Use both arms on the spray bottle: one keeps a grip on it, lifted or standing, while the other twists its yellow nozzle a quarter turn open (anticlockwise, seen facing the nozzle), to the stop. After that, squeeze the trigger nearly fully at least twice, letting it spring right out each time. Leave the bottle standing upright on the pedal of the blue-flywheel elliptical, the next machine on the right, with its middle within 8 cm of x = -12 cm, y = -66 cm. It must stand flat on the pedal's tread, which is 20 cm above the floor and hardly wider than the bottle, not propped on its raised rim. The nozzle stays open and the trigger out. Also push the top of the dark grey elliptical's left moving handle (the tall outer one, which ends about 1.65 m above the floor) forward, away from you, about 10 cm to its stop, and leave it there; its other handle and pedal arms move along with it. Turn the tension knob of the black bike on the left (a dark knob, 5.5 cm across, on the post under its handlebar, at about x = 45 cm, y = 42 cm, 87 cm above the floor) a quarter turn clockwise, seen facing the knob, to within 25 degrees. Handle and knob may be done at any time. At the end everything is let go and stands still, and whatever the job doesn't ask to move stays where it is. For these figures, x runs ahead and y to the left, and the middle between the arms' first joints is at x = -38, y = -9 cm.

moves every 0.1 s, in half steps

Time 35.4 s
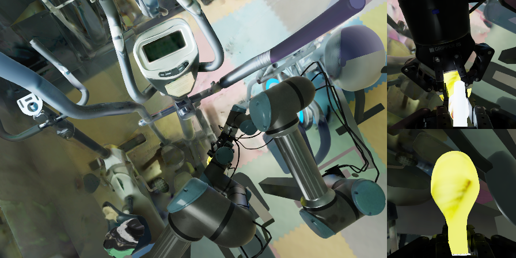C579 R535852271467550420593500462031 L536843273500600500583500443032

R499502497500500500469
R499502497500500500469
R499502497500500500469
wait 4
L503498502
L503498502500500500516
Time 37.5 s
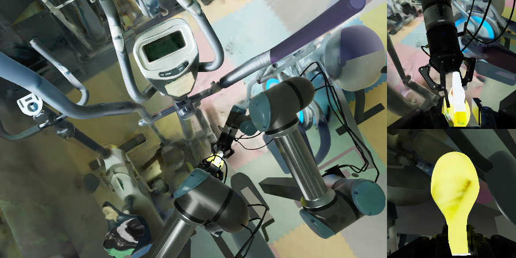C579 R535852271467550420593500462031 L533835268539576553581499441048

L465478455595500432495
L464478453595500432493
L462480449593500432490
L463484452583498441495
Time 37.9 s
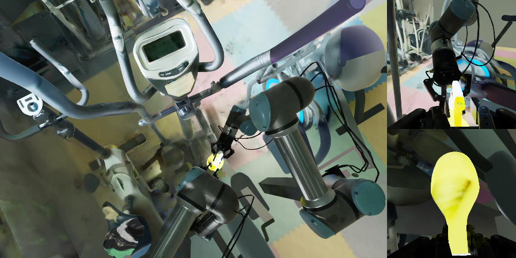C579 R535853271468550420593500462031 L530833264555537575581499441042

L467488456572498449500
L472492464556498460500
L479494472542500470500
L485496482527500481500
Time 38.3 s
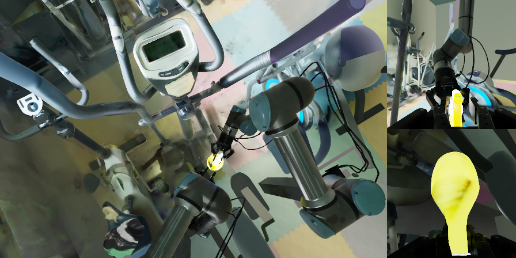C579 R535853271468550420593500462031 L527831260559506581581500441040

L490498490516500488500
L494500494508500493500
L495500497
hold
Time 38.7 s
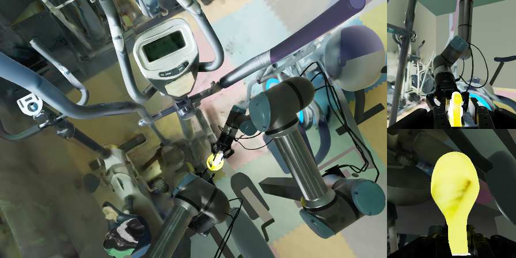C579 R535853271468550420593500462031 L526831259559499581581500441040

hold
hold
hold
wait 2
L512502511501498503494
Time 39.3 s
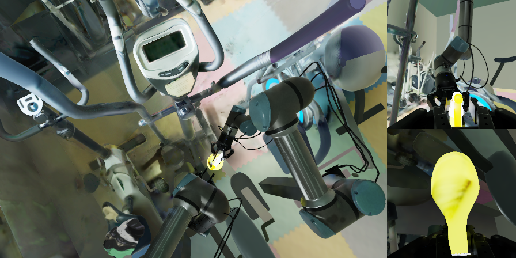C579 R535853271468550420593500462031 L525831258559499581581499441040

L522502522501496503494
L527502529503496504493
L532500536
L525498530501500503463
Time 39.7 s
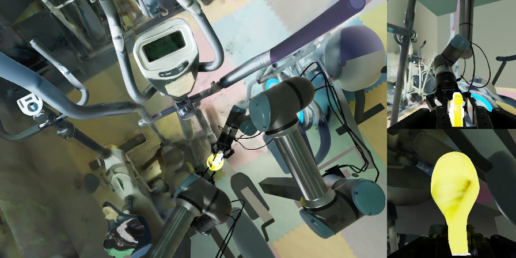C579 R535853271468550420593500462031 L528832261558499582582501442034

L518498521501500503466
L511498513502500501466
L508498507502500501467
L505498503500500500476
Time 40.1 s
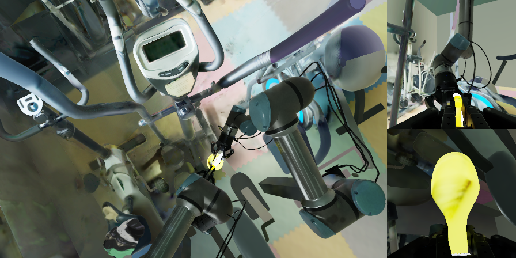C579 R535853271467550420593500462031 L529832263558500582582502442014

L505498503500500500486
L503498502500500500486
L503498502500500500486
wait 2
L502498501495500493490
L502498501490502485490
L502498501477502464490
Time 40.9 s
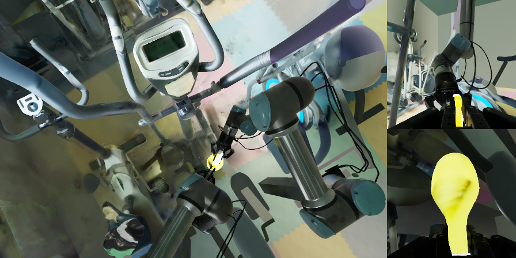C579 R535853271467550420593500462031 L529832263558500582582498442014

L503500499462502445490
L503500499446502424490
L503500499436500409490
L503500499428500398490
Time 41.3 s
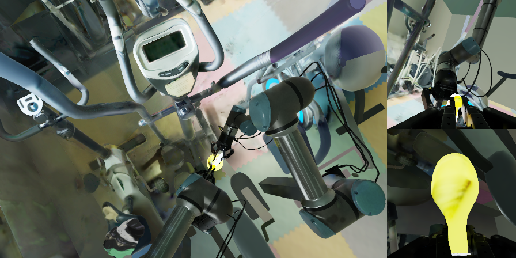C579 R535853271467550420593500462031 L529832263558499582576465446014

L502500501422500393490
L502500501422500390490
L502500501421502387490
L502500501423502391490
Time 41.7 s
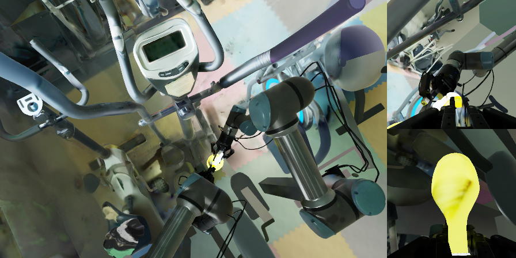C579 R535853271468550420593500462031 L529832263558499582549421465014

L503500499424502394490
L502500501433502406490
L502500501441500417490
L502500501455500436490
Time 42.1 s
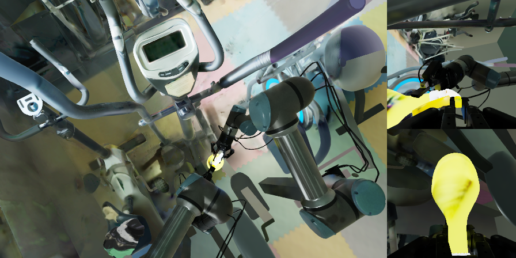C579 R535853271468550420593500462031 L530831263558499582512401490014

L502502501466500454490
L502502501480500470490
L503502499486500483490
L503502499493500492490
